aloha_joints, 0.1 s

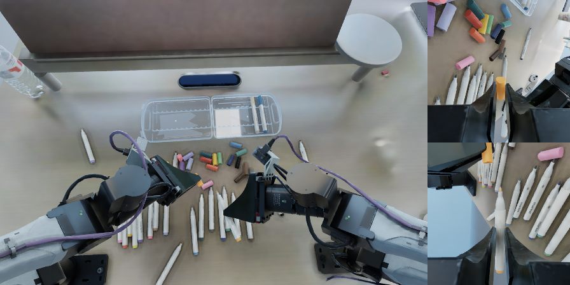R joints 54 70 24 15 -21 61, 119 -44 102, 19 86 -48, 18 -51 -84, 11. L joints -56 76 30 13 -6 -87, 194 40 99, 55 -63 -55, 27 -49 83, 11. Camera 80 4 646, 35 -3 -94, -5 -100 1
[-0.975, 1.323, 0.517, 0.225, -0.102, -1.519, 0.13, 0.945, 1.219, 0.421, 0.266, -0.358, 1.071, 0.12]

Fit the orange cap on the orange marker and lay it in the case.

[-1.021, 1.339, 0.525, 0.289, -0.127, -1.544, 0.00, 0.953, 1.244, 0.424, 0.339, -0.382, 1.098, 0.00]
